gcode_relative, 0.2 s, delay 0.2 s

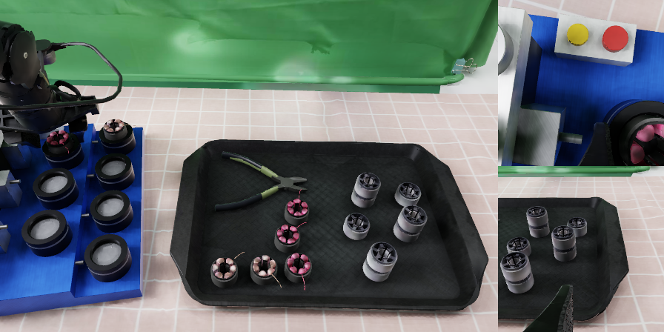R 174 -293 138, 95 2 -31, 3 -100 0, 100. L 476 306 92, 40 11 -91, 29 -96 0, 55. Camera 17 28 521, 68 -2 -73, 0 -100 2

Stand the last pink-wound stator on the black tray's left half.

T2 G91 G1 X0.3 Y0.5 Z-0.1 A0.0 B0.0 C0.0 S55.6
